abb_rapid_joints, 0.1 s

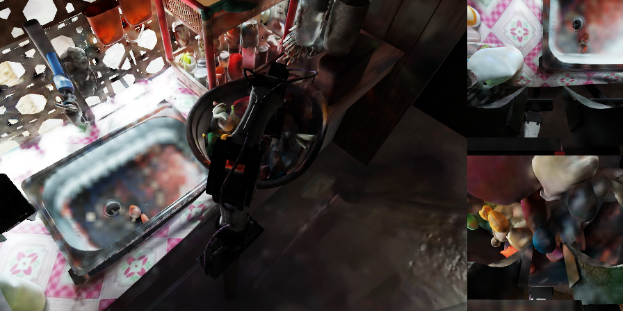R joints -64 86 79 -68 -2 -5, 128 -462 181, 15 -23 -96, -85 -52 -1, 51. L joints -14 87 110 -87 -6 -12, 280 152 311, 45 0 -90, 0 -100 0, 59. Camera -199 -4 941, 38 -39 -84, -70 -71 2
T_ROB_R: MoveAbsJ [-63.8,85.7,79.1,-67.6,-2.0,-4.7], vmax, fine, tool0;
T_ROB_R: g_MoveTo 51.3;
T_ROB_L: MoveAbsJ [-13.6,87.3,110.5,-87.1,-5.7,-12.1], vmax, fine, tool0;
T_ROB_L: g_MoveTo 58.9;

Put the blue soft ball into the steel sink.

T_ROB_R: MoveAbsJ [-63.4,88.5,77.5,-68.2,-2.0,-3.1], vmax, fine, tool0;
T_ROB_R: g_MoveTo 51.6;
T_ROB_L: g_MoveTo 58.0;
